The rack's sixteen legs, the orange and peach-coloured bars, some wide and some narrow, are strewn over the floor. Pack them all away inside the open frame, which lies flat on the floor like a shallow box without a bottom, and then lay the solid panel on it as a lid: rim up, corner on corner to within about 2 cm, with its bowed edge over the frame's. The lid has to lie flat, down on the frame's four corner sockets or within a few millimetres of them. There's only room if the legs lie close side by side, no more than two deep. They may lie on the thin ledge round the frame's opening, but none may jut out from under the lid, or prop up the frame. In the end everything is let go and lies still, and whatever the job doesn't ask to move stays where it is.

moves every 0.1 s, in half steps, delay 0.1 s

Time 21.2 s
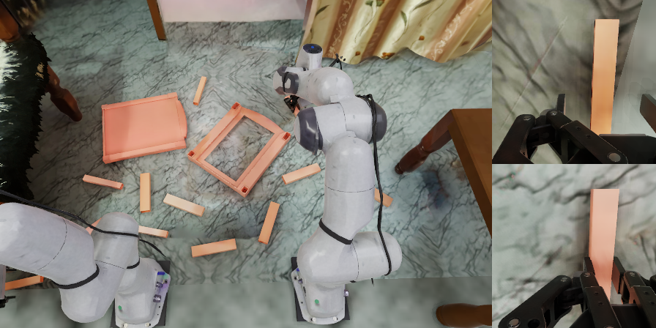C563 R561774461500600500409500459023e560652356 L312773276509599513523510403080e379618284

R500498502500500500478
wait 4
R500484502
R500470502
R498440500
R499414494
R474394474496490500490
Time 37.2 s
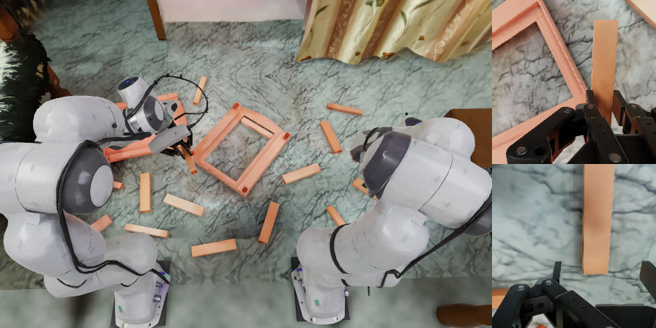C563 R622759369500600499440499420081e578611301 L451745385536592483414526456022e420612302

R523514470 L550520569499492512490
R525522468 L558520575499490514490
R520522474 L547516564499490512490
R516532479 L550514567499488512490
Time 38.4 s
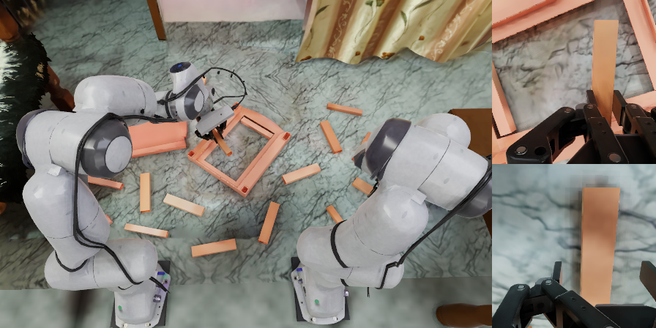C563 R629770362501600500441500419081e582614310 L480751407528595486419516443022e423623326

R500518502 L554506569502478518490
R502514504 L560506575502476520490
R502512504 L549504564502480518490
R502508504 L553506563502478518490
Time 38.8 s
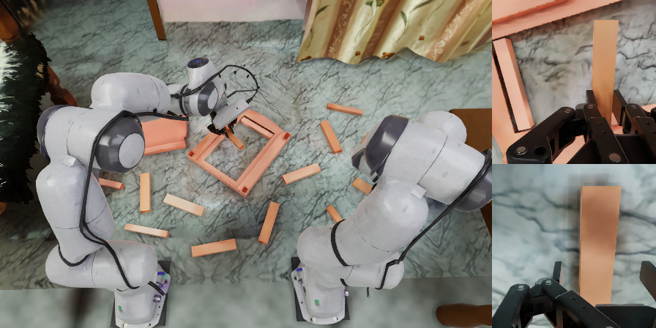C563 R629772361501600500441500419081e583615313 L491752414525596489424512436022e427627331

R502506504 L553508565500476520490
R502504504 L556508569500472522490
R502504504 L564516574500472524490
R502502504 L564524574502472522490
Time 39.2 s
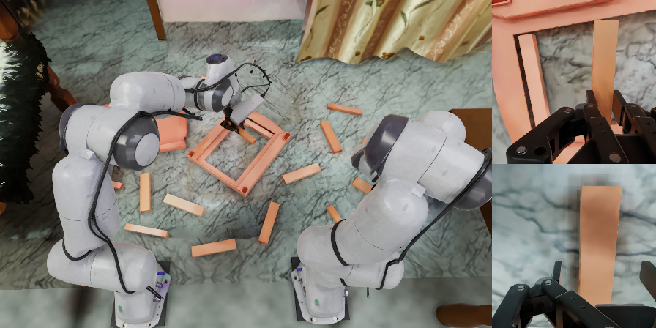C563 R629773361500600500441500419081e583616313 L501753419520597491431507428022e434633336

R504502504 L550526567502476520490
R502502504 L535536559502480518490
R502502504 L518538552503484516490
R502504502 L506536547503486514490
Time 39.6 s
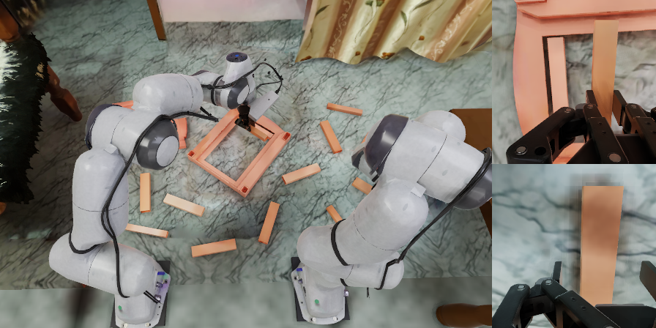C563 R629773362500600500441500419081e583616313 L511757424516598491437503422022e441641341

R502504502 L496526542505490514490
L491520535505492512490
L487516531505492512490
L486512527505494512490
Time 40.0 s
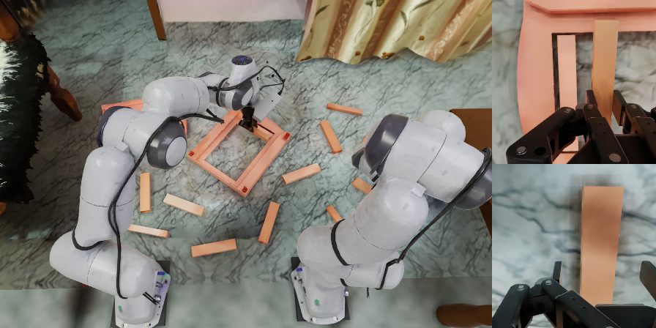C563 R629773362500600500441500419081e583616314 L513763427515598491439501420022e444647344

L486512527505494512490
L486510525505494512490
L486510525507494511490
L486512525507494511490
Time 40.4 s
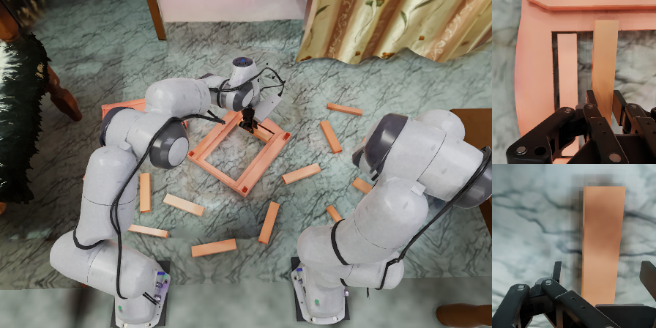C563 R629774362500600500440500420081e583616314 L513766427514598490440501420022e445649345

L486508527507494511490
L485504529507494511490
L487500529509494511490
L487496529509494511490
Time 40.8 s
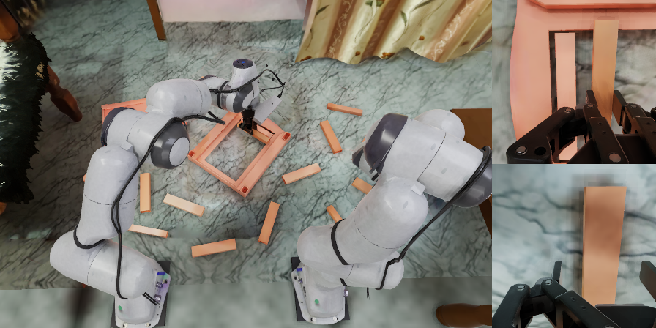C563 R629774362500600500440500420081e583616314 L513767427514598489440500420022e445649345

L487496529509496511490
L488494527507496509490
L488496527507494509490
L486496527507494509490
L486496527507494509490
L486496527507494509490
L488496527507494509490
L488496527507494509490
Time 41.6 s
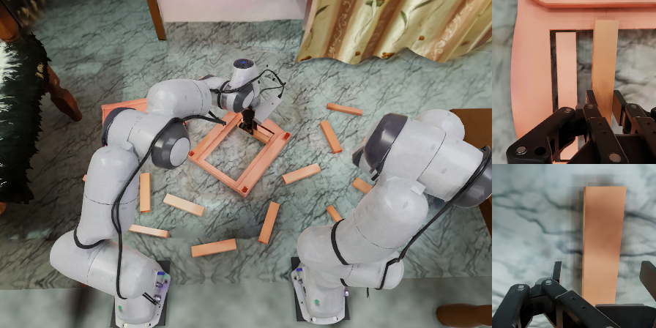C563 R629774362500600500440500420081e583616314 L513767427513599490440500420022e445650345

L490496523507496509490
L492498519505496506490
L492498517505496506490
L492498517505496506490
